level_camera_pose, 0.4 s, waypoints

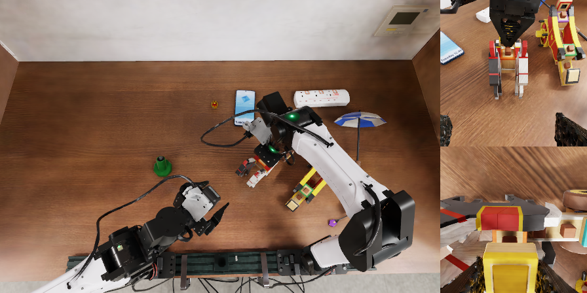R 151 724 282, -5 99 10, 73 -3 68, 31. L -4 656 147, 67 41 61, 67 1 -74, 74. Camera 860, 1 92 39, 100 -1 0
R538681321495599510573497568031 L499664287567541561567501426074

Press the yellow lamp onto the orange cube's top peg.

R538683320496600508574497567000
